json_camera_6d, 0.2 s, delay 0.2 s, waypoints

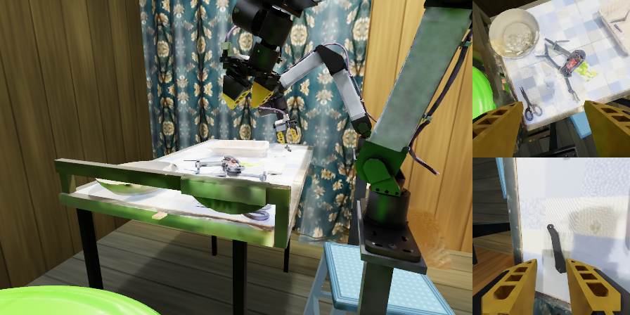R 231 -73 1088, 21 98 -4, -92 21 32, 36. L 18 -128 581, -37 78 50, 62 -18 76, 81. Camera 227, 0 -97 -24
{"right": {"position": [0.231, -0.073, 1.088], "rotation": [-0.319, 0.035, -0.947, -0.924, 0.212, 0.319], "gripper": 0.036}, "left": {"position": [0.018, -0.128, 0.581], "rotation": [-0.687, -0.593, 0.420, 0.624, -0.184, 0.760], "gripper": 0.081}}

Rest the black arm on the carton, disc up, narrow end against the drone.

{"right": {"position": [0.227, -0.072, 1.093], "rotation": [-0.099, 0.178, -0.979, -0.995, -0.014, 0.098], "gripper": 0.036}, "left": {"position": [0.018, -0.128, 0.581], "rotation": [-0.689, -0.592, 0.417, 0.620, -0.183, 0.763], "gripper": 0.082}}
